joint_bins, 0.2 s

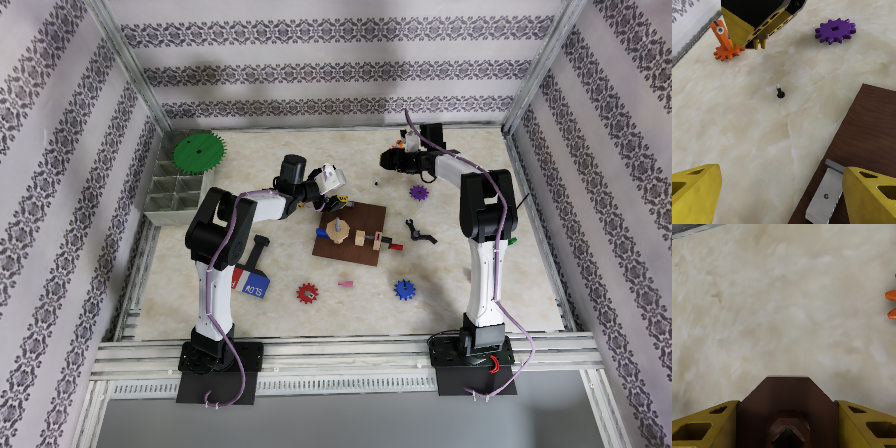R joints 8 131 94 -10 -32 13, 556 -147 61, 51 60 -62, 27 -79 -55, 44. L joints -21 120 69 19 35 35, 448 4 80, 40 -80 -45, -91 -33 -24, 61. Camera -177 22 957, 50 0 -87, -2 -100 -1

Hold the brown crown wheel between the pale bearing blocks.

134 127 116 146 116 136 90 127 130 125 137 128 124 170
